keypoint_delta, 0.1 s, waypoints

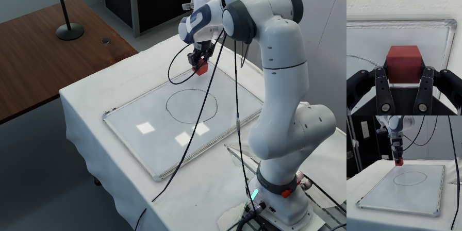R 121 1053 1224, -1 100 1, 79 0 61, 51. Camera 1136, 0 75 66, 100 0 0

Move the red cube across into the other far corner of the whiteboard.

R525518527533501522469500474
